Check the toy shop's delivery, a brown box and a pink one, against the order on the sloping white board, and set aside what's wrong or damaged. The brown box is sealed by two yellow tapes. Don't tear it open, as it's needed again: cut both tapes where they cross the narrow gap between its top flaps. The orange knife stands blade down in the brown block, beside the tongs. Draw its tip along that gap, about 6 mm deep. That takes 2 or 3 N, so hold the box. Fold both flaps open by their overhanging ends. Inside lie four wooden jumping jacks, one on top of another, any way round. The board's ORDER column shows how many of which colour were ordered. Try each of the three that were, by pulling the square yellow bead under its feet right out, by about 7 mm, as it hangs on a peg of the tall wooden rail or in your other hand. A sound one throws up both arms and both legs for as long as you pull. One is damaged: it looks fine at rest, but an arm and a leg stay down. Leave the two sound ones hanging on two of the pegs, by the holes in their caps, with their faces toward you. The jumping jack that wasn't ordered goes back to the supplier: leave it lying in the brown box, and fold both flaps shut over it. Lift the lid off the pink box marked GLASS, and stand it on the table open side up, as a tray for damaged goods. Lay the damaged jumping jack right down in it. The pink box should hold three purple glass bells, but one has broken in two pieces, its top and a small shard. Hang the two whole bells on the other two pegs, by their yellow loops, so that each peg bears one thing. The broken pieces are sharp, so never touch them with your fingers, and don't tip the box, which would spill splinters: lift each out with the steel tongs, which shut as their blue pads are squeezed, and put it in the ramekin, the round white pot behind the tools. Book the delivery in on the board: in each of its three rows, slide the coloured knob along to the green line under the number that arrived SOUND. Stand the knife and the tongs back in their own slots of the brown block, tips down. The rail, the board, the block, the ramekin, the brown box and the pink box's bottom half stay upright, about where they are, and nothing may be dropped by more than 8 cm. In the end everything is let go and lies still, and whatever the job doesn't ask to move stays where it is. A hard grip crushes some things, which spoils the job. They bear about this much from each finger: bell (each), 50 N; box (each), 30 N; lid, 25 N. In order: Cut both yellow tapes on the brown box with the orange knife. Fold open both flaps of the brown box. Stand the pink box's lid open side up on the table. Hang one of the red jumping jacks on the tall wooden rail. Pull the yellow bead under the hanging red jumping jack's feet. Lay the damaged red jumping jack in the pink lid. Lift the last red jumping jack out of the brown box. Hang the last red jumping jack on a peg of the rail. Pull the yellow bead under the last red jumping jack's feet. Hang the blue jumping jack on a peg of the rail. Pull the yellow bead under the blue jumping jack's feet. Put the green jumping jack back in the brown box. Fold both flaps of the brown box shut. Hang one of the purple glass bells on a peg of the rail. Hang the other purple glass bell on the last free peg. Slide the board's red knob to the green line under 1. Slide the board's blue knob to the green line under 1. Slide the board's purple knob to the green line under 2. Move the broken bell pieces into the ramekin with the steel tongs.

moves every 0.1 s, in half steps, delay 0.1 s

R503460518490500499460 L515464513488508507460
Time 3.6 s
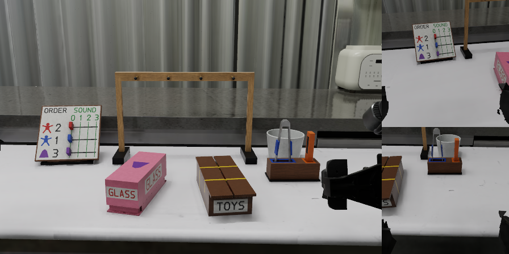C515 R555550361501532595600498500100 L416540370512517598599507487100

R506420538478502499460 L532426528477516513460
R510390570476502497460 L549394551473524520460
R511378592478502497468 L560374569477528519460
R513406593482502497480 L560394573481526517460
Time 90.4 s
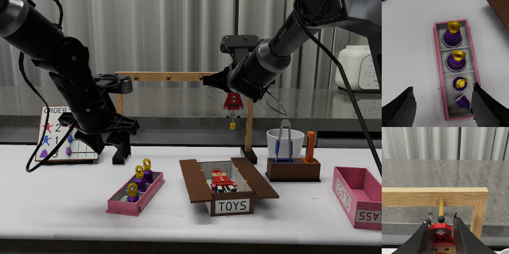C515 R524529465501512599600498499019 L460558412521585549592501460050

hold
R500498506
R501494514
R501496518
R501504518
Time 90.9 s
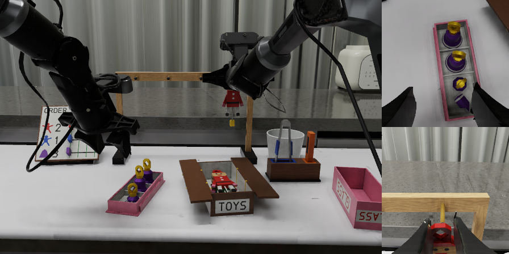C515 R524527466500511599600498500019 L460558412521585549592501460050

R501514518
R501518520
R501520520
R501522522
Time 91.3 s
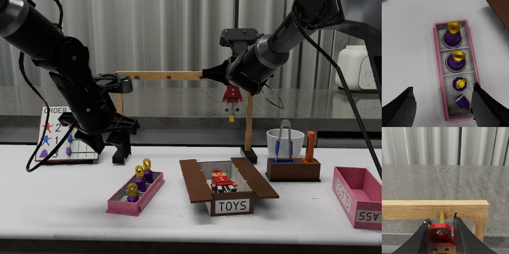C515 R524525468501510599600498500019 L460558412521585549592500460050

R501522518
R501522518
R501520518
R503520518
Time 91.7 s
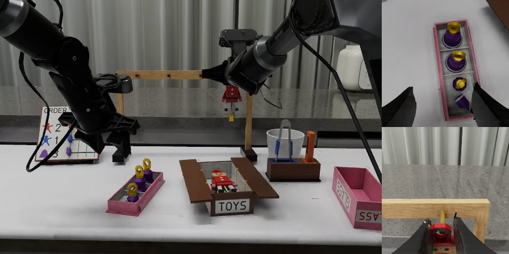C515 R524525471501510599600498500019 L460558412521585549592500460050

R503520512
R502520508
R502514504
R500508502
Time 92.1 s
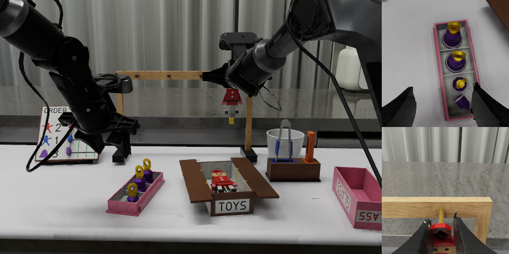C515 R524528472501512599600497500019 L460558412521585549592500460050

hold
hold
hold
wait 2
R500500500500500500528
